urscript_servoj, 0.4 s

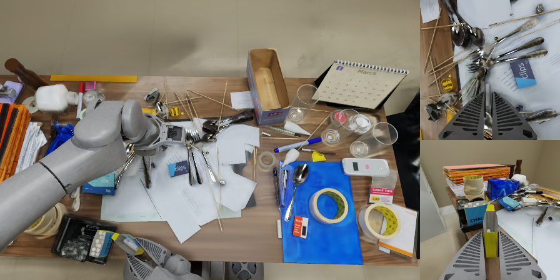R joints -95 -36 -36 -128 14 -33 15, 381 125 48, 44 77 -47, 86 -50 0, 30. L joints -2 10 114 -49 -30 29 -51, 674 78 38, 20 -6 -98, -98 5 -21, 14. Camera 404 -78 812, 34 2 -94, 3 -100 -1
servoj([-1.6608, -0.6290, -0.6212, -2.2328, 0.2521, -0.5740, 0.2557]) # right
rq_move(191) # right
servoj([-0.0265, 0.1795, 1.9947, -0.8562, -0.5299, 0.5135, -0.8939]) # left
rq_move(226) # left

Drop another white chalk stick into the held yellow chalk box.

rq_move(195) # right
servoj([0.0026, 0.1468, 1.9957, -0.7856, -0.5198, 0.4810, -0.9010]) # left
rq_move(224) # left
